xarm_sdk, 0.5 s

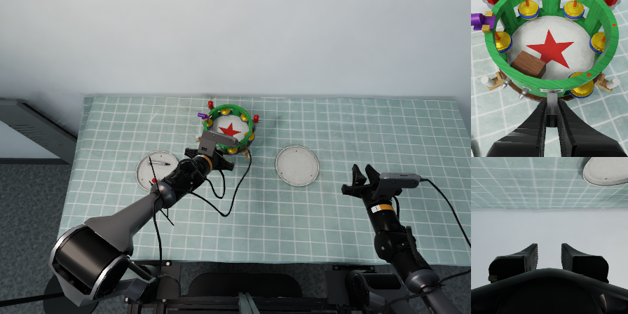R 293 -295 171, 92 0 -39, 0 100 0, 29. L 360 114 116, 61 -21 -76, -33 -95 0, 10. Camera 36 50 851, 39 1 -92, 2 -100 0
right.set_servo_cartesian([292.7, -295.2, 170.8, 179.8, 67.1, -180.0])
right.set_gripper_position(252)
left.set_servo_cartesian([359.7, 114.1, 115.8, 179.8, -40.4, -18.9])
left.set_gripper_position(83)

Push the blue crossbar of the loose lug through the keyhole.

right.set_servo_cartesian([292.6, -295.3, 170.7, 179.9, 67.1, -179.9])
right.set_gripper_position(257)
left.set_servo_cartesian([362.1, 113.3, 115.8, 179.8, -40.4, -19.0])
left.set_gripper_position(0)
